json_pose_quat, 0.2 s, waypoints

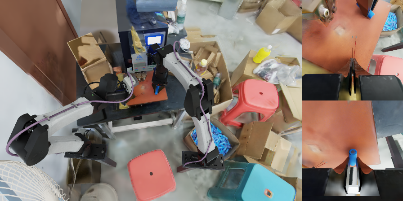R 329 -40 111, -1 8 -100, -12 -99 -8, 13. L 277 80 119, 51 -67 -54, -79 -61 0, 1. Camera -121 -33 861, 45 2 -89, 8 -100 1
{"right": {"position": [0.329, -0.040, 0.111], "rotation": [0.039, -0.997, 0.061, 0.007], "gripper": 0.013}, "left": {"position": [0.277, 0.080, 0.119], "rotation": [0.213, 0.789, -0.386, 0.429], "gripper": 0.001}}

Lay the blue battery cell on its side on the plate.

{"right": {"position": [0.314, -0.057, 0.107], "rotation": [0.014, -0.997, 0.068, 0.039], "gripper": 0.000}, "left": {"position": [0.275, 0.075, 0.112], "rotation": [0.214, 0.789, -0.393, 0.420], "gripper": 0.000}}
